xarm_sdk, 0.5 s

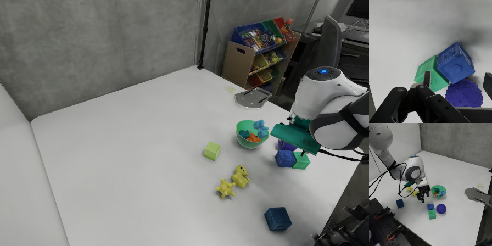R 473 -56 134, -3 -26 -96, 96 25 -9, 70. Camera 281 543 655, 65 -38 -67, -47 -88 4
arm.set_servo_cartesian([472.7, -55.6, 133.9, -174.4, 14.2, 106.0])
arm.set_gripper_position(676)

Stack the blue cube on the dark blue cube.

arm.set_servo_cartesian([496.7, -56.8, 125.8, -174.7, 24.0, 80.9])
arm.set_gripper_position(674)
